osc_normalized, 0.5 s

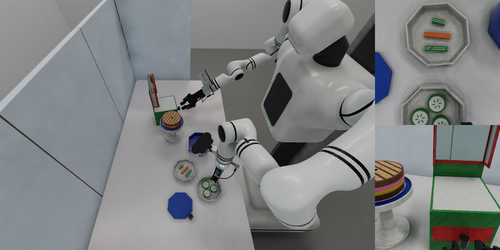R 404 -253 71, 81 18 -55, 25 -97 5, 28. L 252 152 45, 0 0 -100, -58 -81 0, 0. Camera 375 431 730, 0 -64 -77, -100 -1 0

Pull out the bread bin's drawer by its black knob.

[0.000, -0.019, -0.056, 0.054, 0.051, -0.050, 0.11, 0.000, 0.000, 0.000, 0.000, 0.000, 0.000, 1.00]
